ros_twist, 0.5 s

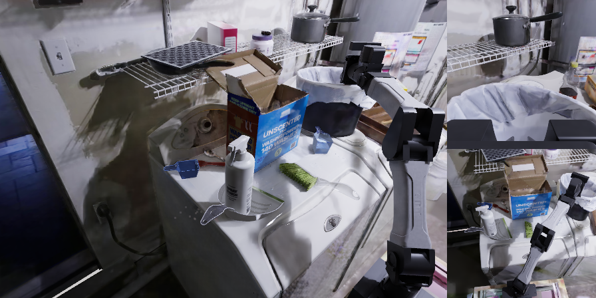R 503 -440 280, 75 -65 -10, -66 -75 0, 17. Camera 17 535 610, 65 -50 -57, -61 -79 1

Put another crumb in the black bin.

twist: {linear: {x: -0.089, y: 0.099, z: 0.041}, angular: {x: 0.00, y: 0.00, z: 0.05}}
gripper: {position: 0.017}
